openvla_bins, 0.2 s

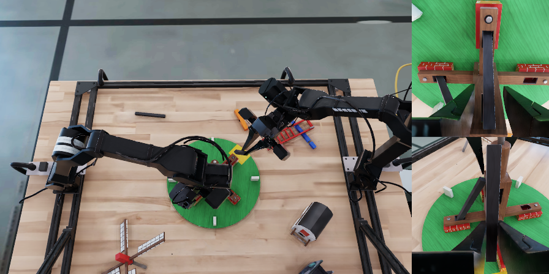R 118 41 943, -69 68 25, -59 -72 35, 9. L -7 128 941, 19 23 95, -72 -62 29, 24. Camera 1022, -1 -41 -91

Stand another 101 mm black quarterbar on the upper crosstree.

100 138 151 122 107 111 0 124 121 109 128 127 125 78
